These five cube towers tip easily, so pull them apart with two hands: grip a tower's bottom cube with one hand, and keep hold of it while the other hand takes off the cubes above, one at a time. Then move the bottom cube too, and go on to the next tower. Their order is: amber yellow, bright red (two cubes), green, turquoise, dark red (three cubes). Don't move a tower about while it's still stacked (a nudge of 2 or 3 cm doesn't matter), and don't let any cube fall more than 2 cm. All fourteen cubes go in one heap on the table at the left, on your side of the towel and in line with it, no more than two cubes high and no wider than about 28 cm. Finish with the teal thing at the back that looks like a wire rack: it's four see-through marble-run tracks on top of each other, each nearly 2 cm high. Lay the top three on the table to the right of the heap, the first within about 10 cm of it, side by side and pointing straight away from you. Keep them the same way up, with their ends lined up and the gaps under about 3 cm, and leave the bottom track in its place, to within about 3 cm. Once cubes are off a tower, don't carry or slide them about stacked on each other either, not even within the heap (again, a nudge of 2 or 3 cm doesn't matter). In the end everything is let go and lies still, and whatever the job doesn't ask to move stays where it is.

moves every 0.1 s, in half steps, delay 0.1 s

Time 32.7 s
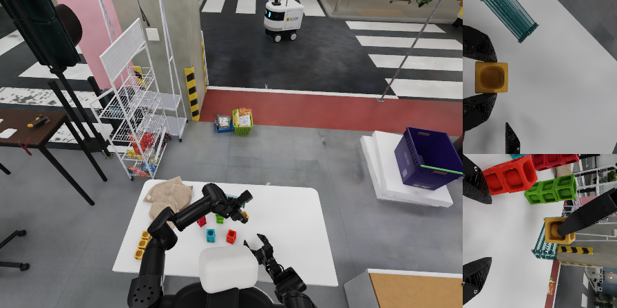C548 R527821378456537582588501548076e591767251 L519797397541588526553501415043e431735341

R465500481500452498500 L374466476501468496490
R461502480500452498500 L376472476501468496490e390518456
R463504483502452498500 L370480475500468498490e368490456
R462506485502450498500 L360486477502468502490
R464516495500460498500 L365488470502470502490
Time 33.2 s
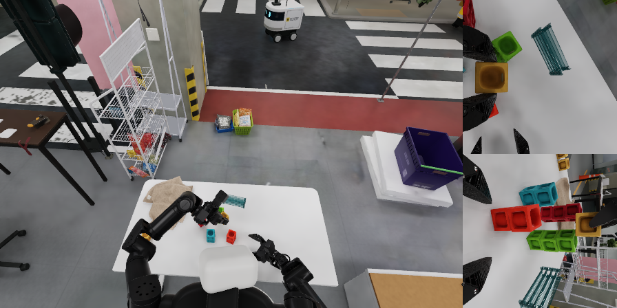C548 R516821371424537554558501581076e598764262 L489788390534587537574499433043e407741330

R468516510500470498500 L367486472502470500490
R476510508500484500500 L367492472502468500490e394470416
R493504507 L365498472502468502490e397460409
R498504500 L366508468502470502490
R496502497 L367512470502468500490
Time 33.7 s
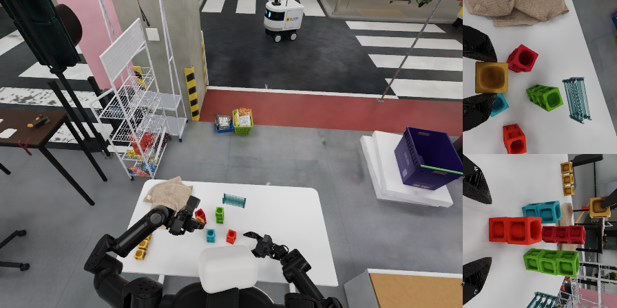C548 R511824372416537540543500590076e595765271 L456788382522587544590499456043e381734310

L365518470502468502490
L366520468502470502490
L364522466499470504490
L361524463499472506490
L364538466499480506490e514328482
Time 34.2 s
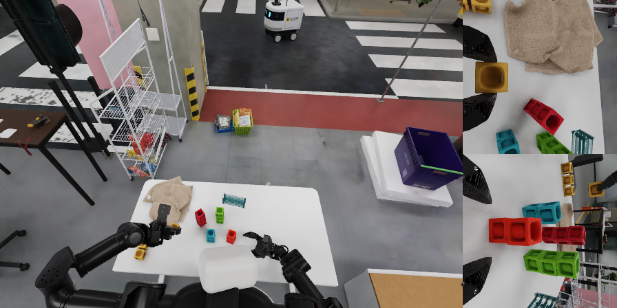C548 R511824371416537540543500590076e595765271 L424792376511586550599497483043e365706289

L362552463497484507490
L391582485495490503490
L418604511
L458614527
L483612535
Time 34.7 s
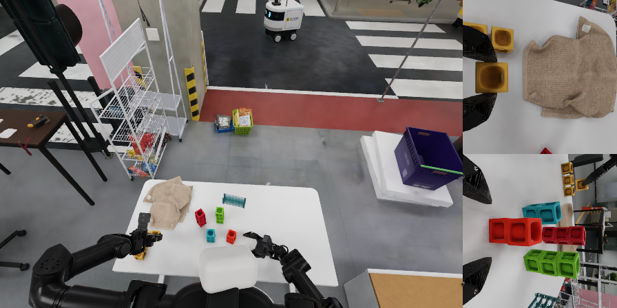C548 R511824371416537540543500590076e595765271 L398810373504587550600500491043e365693287

L501580537
L502554531
L500522522504498501514
L501502515502498498509
L500494508502500500507
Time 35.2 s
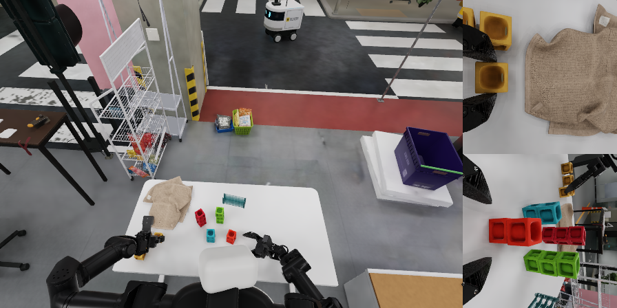C548 R511824371416537540543500590076e595765271 L397826378504587549600500492047e365716287

L500494508
L500494508
L502494509
L501496506
hold
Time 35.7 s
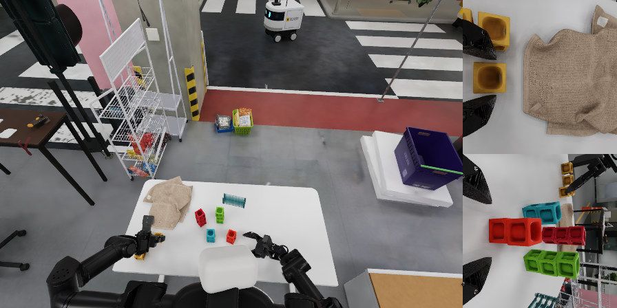C548 R511824371416537540543500590076e595765272 L397826379504587550600500492052e365715287

hold
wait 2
R471512515500498500495 L503476493500500500505
R442526527500496500495 L509452485500500500505
R435524528500498500492 L545444480500502500509
R450520527500498500494 L580446477500504500506
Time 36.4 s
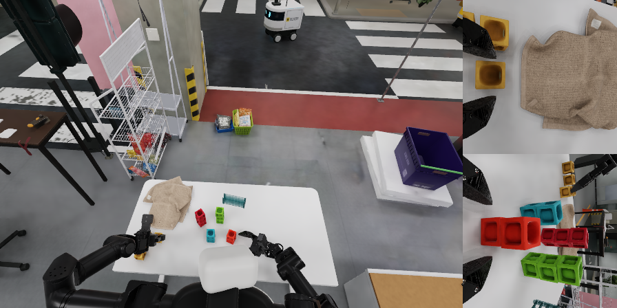C548 R503827374416537538542500591073e590768275 L399820378504586550600500493056e365711287

R475512515500500500494 L616458482498508498507
R493504507 L628466490500512500500
R504502503500500500488 L640472494501512496505
R504502501500500500490 L644472495503514494500
R504498501500500500485 L641472497503514496505
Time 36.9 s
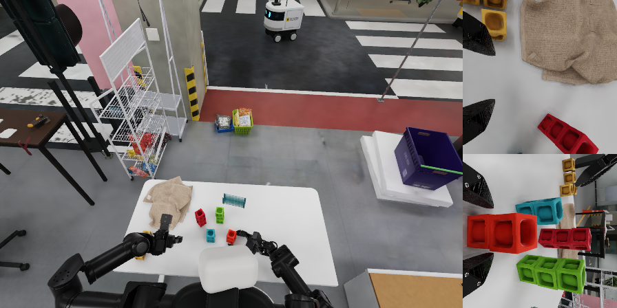C548 R498829377415537538541500591063e585770279 L426811373506587549599501485064e368722289

R504496501500500500489 L642476493501514496500e562620536
R506498499500500500487 L642476493501514496505e573610545
R509500498500502500491 L642474493501512496500
R506500499500500500487 L642476491501514496505
R504500499500500500490 L641478488498514498500
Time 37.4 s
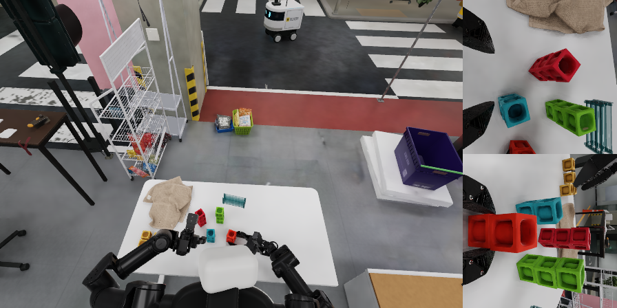C548 R499829376415537538541500591046e586770279 L459805372511586549597501475070e384748299

R504500501500500500493 L636480490498514498505
R504500501500500500493 L638480490500516498500
R502500500500500500493 L626488492500512500500e583512567
L620494493498510500500e577500564
L577512501500508502500
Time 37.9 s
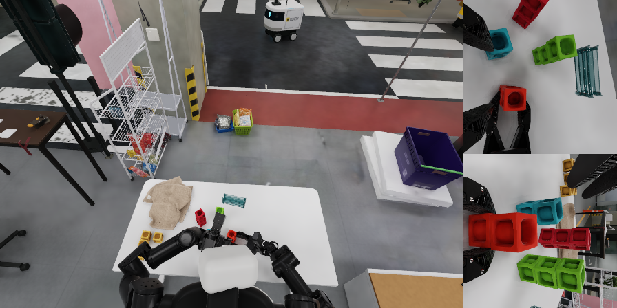C548 R499829376415537538541500591044e586770278 L492800370517586547594500466075e405758314

L546526505
L515522505
L504508499e496490509
L500502500e492488509
hold
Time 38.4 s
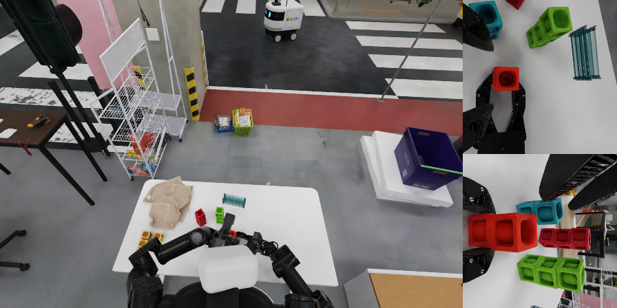C548 R499829376415537538541500591044e586770278 L500803371518586547593500464075e412758319

L501502496
hold
hold
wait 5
L507528518500498500490
L514554533500494500490
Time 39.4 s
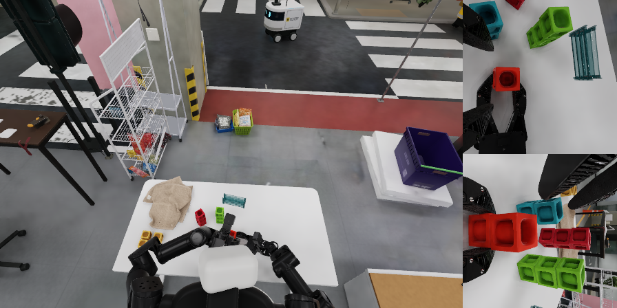C548 R499829376415537538541500591044e586770278 L501804371518586547593500463075e412757319

L514562531498494500484
L514554523498496500488
L506530513500498502470
L502512502500498502474e501494506
L500500502500500500481e497492507
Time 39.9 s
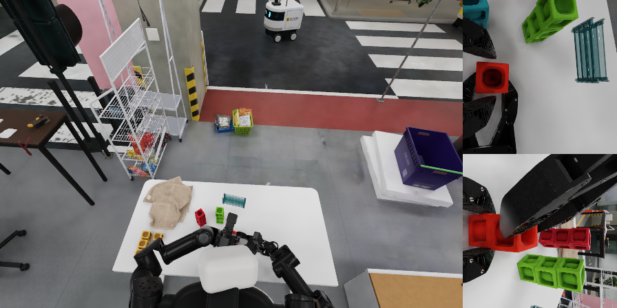C548 R499829376415537538541500591044e586770278 L503815377517586547594500467049e416759319

L497500504500500500492
L498500502500500500492
L500500502500500500492
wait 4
L495472493500498500477
L493444484
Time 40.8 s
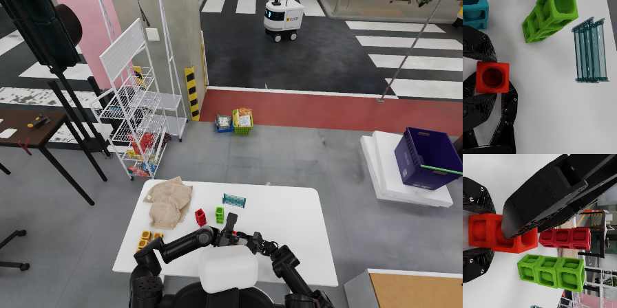C548 R499829376415537538541500591044e586770278 L503814377516587547594500467044e415758320

L476408477500496498490
L453392471502494498490
L415412475504492499490e401432507
L383444475504492501490e380428479
L362476477502490502490
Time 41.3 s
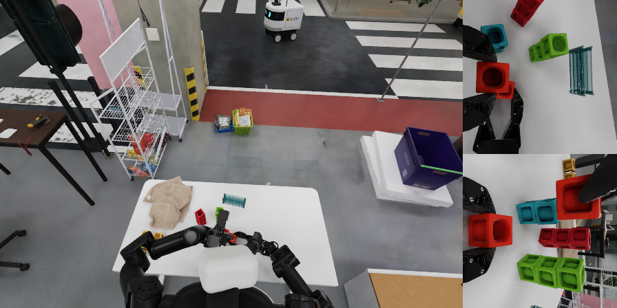C548 R499829376415537538541500591044e586770278 L490795370514587548596499472044e402748320

L359486481502490500490
L357496481500490500490
L355498480500490502490
L353508480500490502490
L353516480502490502490
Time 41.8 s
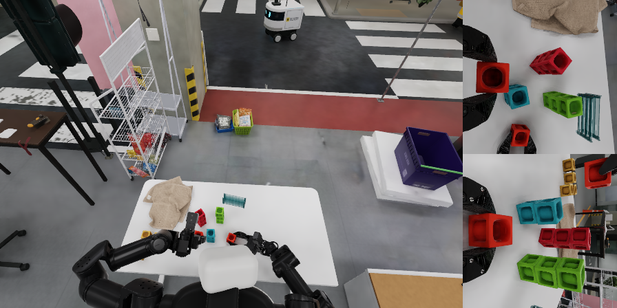C548 R499829376415537538541500591044e586770278 L456793366512586549598498480044e374728302

L354530478499488504490
L356540474497488506490
L357548472497490506490
L357550472497488504490
L360560475497490504490
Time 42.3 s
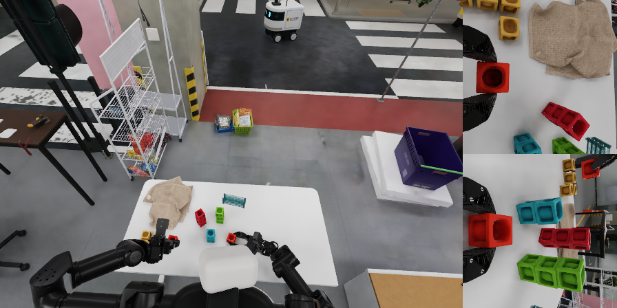C548 R499829376415537538541500591044e586770278 L422800362507586551599499488044e364699283

L365570480497492504490
L394590498495494503490e500512512
L426604514e497556528
L470586521
L488562520
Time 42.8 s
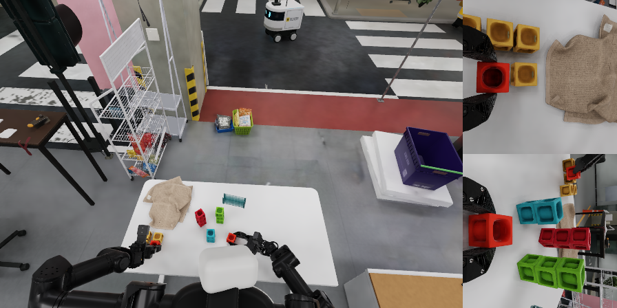C548 R499829376415537538541500591044e586770278 L397820363503587550600501492044e364697282

L501530515500500498514
L501510504500500498509
L502500500500500500507
hold
hold
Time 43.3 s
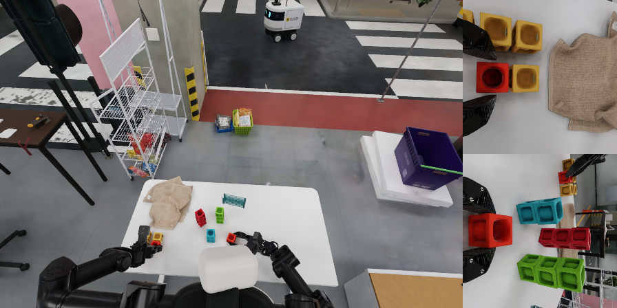C548 R499829376415537538541500591044e586770278 L396826365504587550600500492051e364704284

hold
hold
hold
hold
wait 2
R500500500500500500533 L505476493500500500506
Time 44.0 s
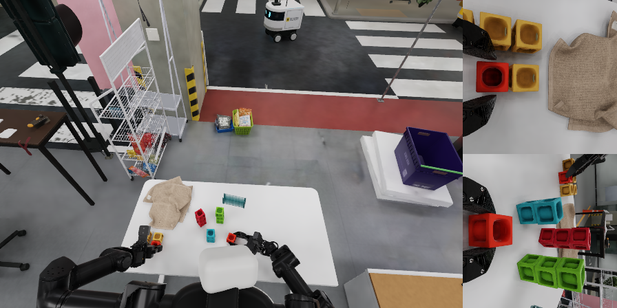C548 R499829376415537538541500591044e586770278 L396826365504587550600500492051e364704284

R500500500500500500533 L509450485500500500506
R500500500500500500528 L549440491502502500509
R500500500500500500514 L586442496502504500506
R522486490500500500505 L628458500500508498507
R542474482 L639470510502512498505
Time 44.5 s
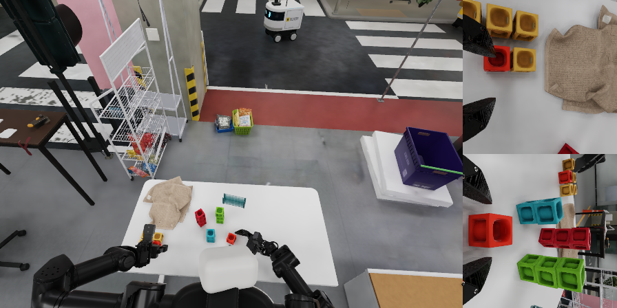C548 R500828376415537538541500591076e587769278 L407815362503587549600501492060e364701284

R571470469 L648476514503514496505
R585468459 L644476514503512496500
R576482464 L648476514501512496505
R556494472 L648476514501514496500
R526500483 L647476518503514494505
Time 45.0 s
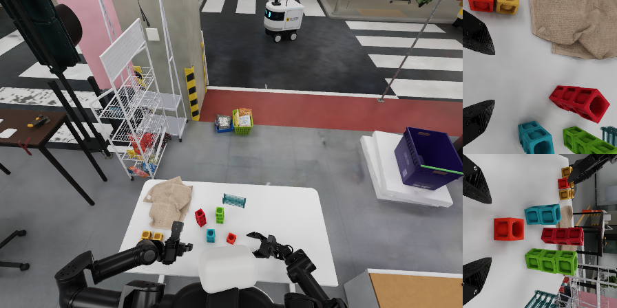C548 R517821369415537538541500591077e599763270 L442810364508587548598502482066e369724293

R511502494 L644478516503512496500e585624557
L643482509500512498505e598614560
L646480512499510496500
L644482514501512496505
L644488512500512498500
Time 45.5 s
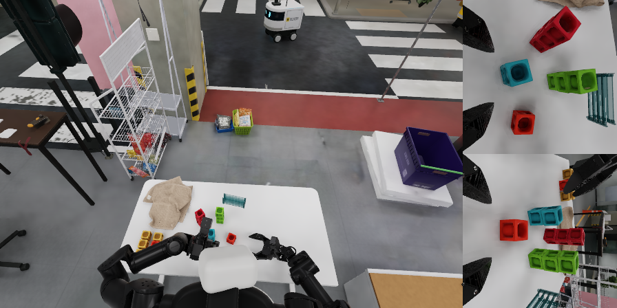C548 R519821368415537538541500591077e601761268 L477805367514587548596501472073e391750308

L619516515500510500500
L600542519500510500500
L552558518e542504524
L522558512e516498513
L498538510
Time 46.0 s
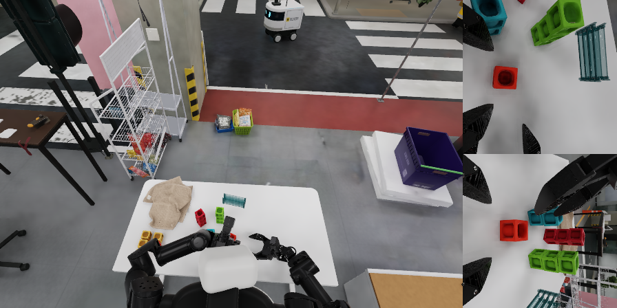C548 R519821368415537538541500591077e601761268 L501811371518586547594499465075e410757318

L498516502
hold
hold
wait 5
L506528513500504500490
L513554527500508500490
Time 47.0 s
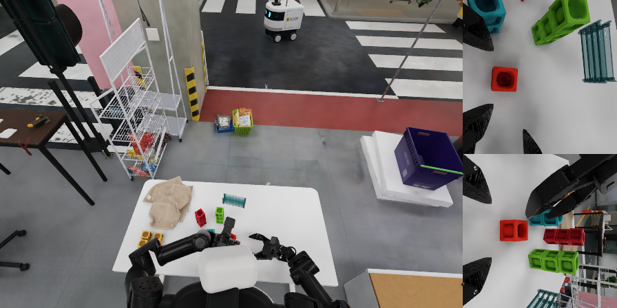C548 R519821368415537538541500591077e601761268 L501815372518586547594500465075e411757319

L509560526498508502484
L510550520498506502488
L504526511500504500469
L502510502500502500474
L498502500500500500481
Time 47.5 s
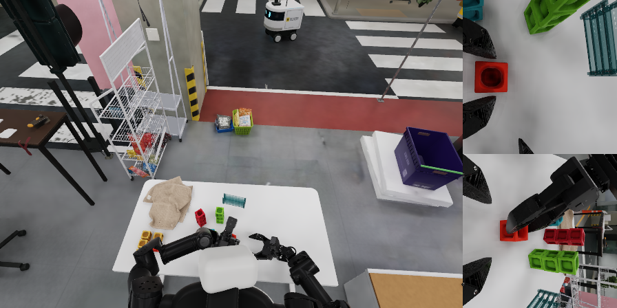C548 R519821368415537538541500591077e601761268 L503826377520586546592500460049e414757320

L498502498500500500492
L498502498500500500492
L498502498500500502492
hold
hold
hold
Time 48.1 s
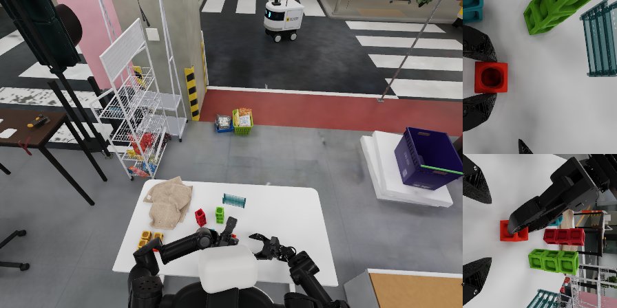C548 R519821368415537538541500591077e601761268 L503826377520586546592500460044e414757320

hold
L497472493500500500477
L496442489
L494396491502494498490
L490368490503490496490
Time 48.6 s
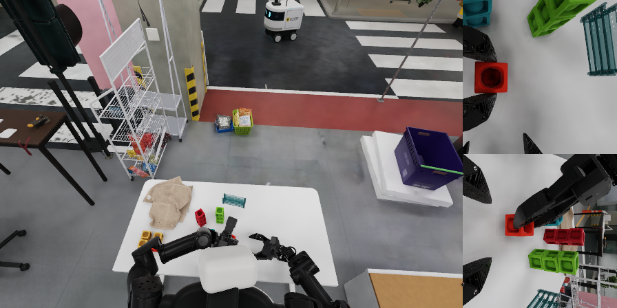C548 R519821368415537538541500591077e600762269 L502819374518588545592501461043e412756320

R486498520498498498500 L465372481503490494490
R474496540497496495500 L435388477505490497490
R453488572498492489500 L397436472504488499490
R442488591497488483500 L378472468502488498490e380444448
R430478607497486483500 L361500463500486500490e369426430
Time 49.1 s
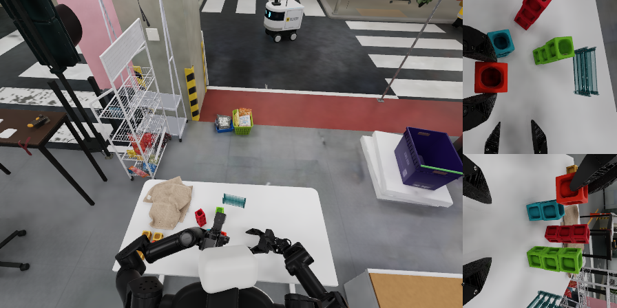C548 R513822376417544533537501593077e596763279 L486796367516587547595499469043e398749316

R429480613498484481500 L358506464502488502490
R433486605497486483500 L359510462502488502490
R434492597497488483500 L358508466502488502490
R449508565496492487500 L356510464502488502490
R458514539499496494500 L354510464501488504490
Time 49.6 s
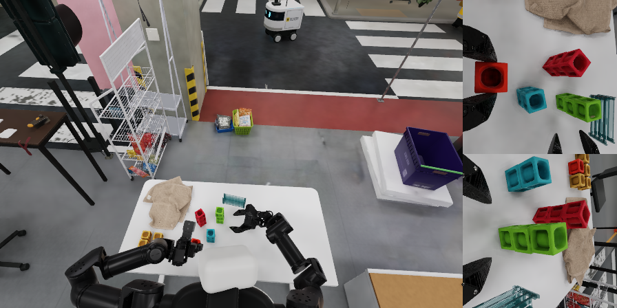C548 R497820400421557521526500597077e579760307 L452799358512587548598498479043e371725296

R483518515 L353512459501488504490
R493508503 L355514458499488504490
L354518454497488506490
L354516455499488504490e526372470
L361536469499490504490e520424490
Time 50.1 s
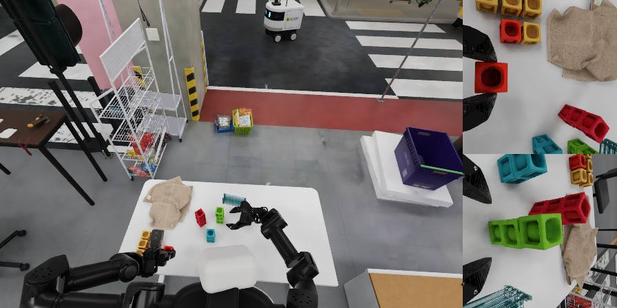C548 R493822403421558520525500597077e573759312 L418802350508586551599498489044e365688280

L368558479497494506490
L411586507
L446602528
L486586532
L496558532
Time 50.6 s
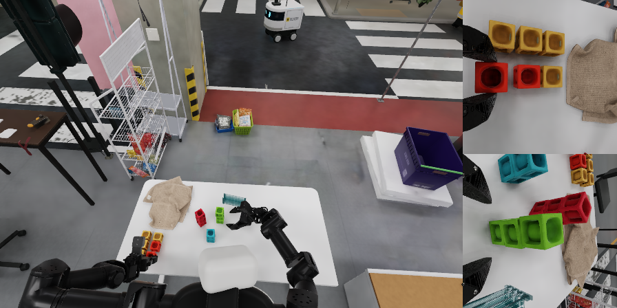C548 R493822403421559520525500597077e573759312 L395820349503587549600500492044e365689281

Re505492507 L504526523502500498514
Re505492507 L504506513502500500509
L502496509502500500507
L503496507
L505496507
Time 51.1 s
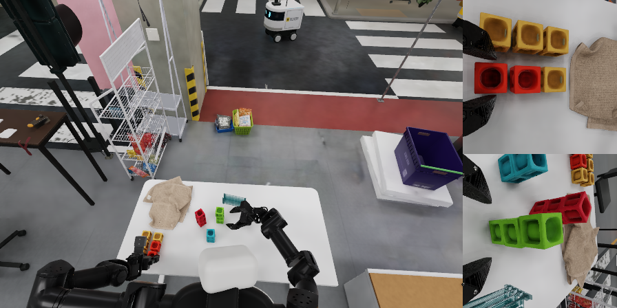C548 R493822404422559520525500597077e574758313 L394826352503587550600500493051e364697282

L505496507
L503498505
hold
hold
hold
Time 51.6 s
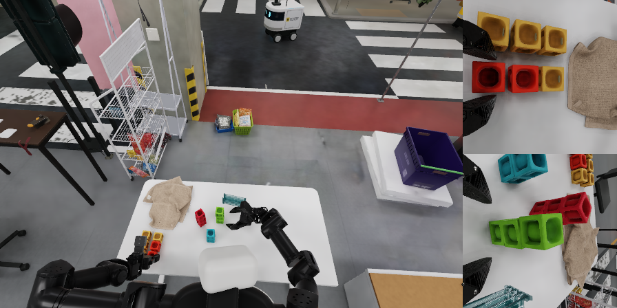C548 R493822403422559520525500597077e573758313 L395826353504586550600500493051e364696282

hold
R474520507500500500494 L505474495500500500506
R448540514500500500494 L508450491500500500506
R437544510498498500492 L536434515500508500509
R449538511498500500494 L564432537500516500506
R474520507500500498494 L588440562502534498506
R492508500 L590452570504548499500
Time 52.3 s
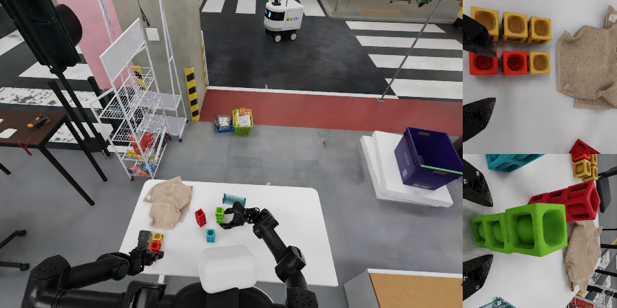C548 R483830406421558520525500597069e561756318 L404814355508587548599500484060e365691282

R500500502500500500488 L589458576504552499505
R500500500500500500490 L587460576504552501500
R498498498500500500485e509492506 L589460578504552499500
R500496498500500500489e513492507 L591458579505552497500
R507500497500498498487 L591458579505552497500
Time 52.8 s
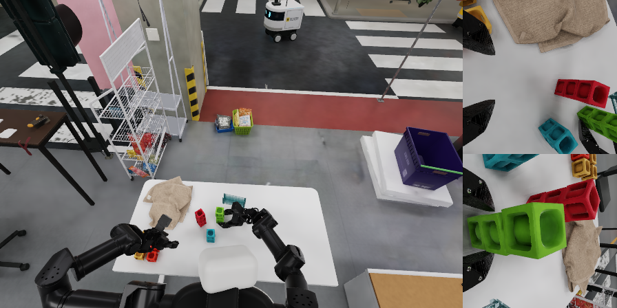C548 R482830406421558520525500597055e561756319 L427806370529588538579500439065e365707289

R502496498500500500491 L595458577505552497500
R500496498500500502487 L597458576503552496506e557590584
R500498500500500502490 L597462568501552496506e560556591
R498500500498500502492 L598466562500552498507
R498500500498502500492 L592470561500554500505
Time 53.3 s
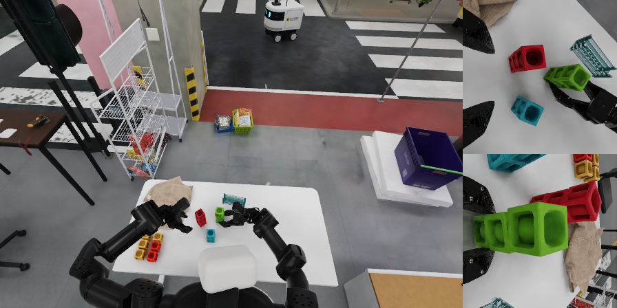C548 R483830406422559520524499597045e562755319 L449797387545587521542500409070e377729308

R498500500500502500492 L590472560500554500505
L586474563500552502500
Re507490507 L586480561500546502500
Re506490509 L584486559500540502500
R504502501 L562506538498522502500
